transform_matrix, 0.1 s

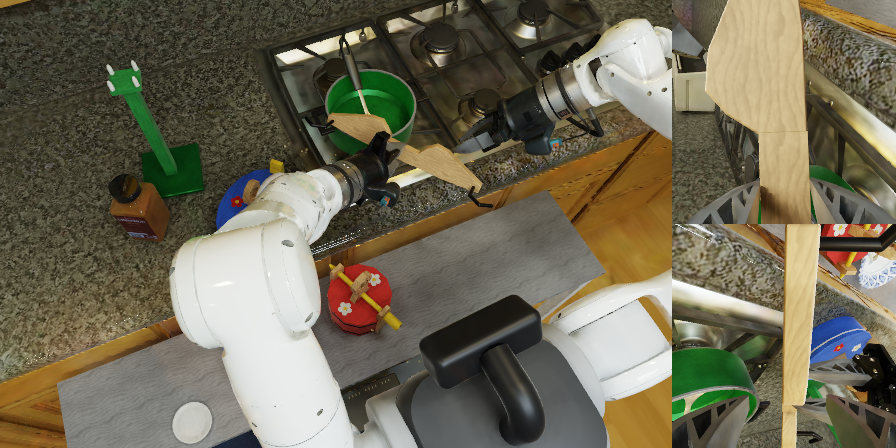R 405 -252 223, 30 65 -70, -55 71 43, 41. L 459 -161 175, 30 -84 -45, -23 40 -89, 28. Camera 1 194 977, 42 -20 -89, -43 -90 0
right matrix: -0.776 -0.553 0.304 0.405 -0.254 0.715 0.651 -0.252 -0.577 0.428 -0.695 0.223; gripper: 0.041
left matrix: -0.924 -0.232 0.304 0.459 -0.376 0.396 -0.838 -0.161 0.074 -0.888 -0.453 0.175; gripper: 0.028

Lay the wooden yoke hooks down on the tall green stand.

right matrix: -0.777 -0.552 0.303 0.405 -0.253 0.714 0.652 -0.252 -0.577 0.430 -0.695 0.223; gripper: 0.042
left matrix: -0.912 -0.257 0.319 0.454 -0.396 0.349 -0.849 -0.171 0.107 -0.901 -0.421 0.177; gripper: 0.017
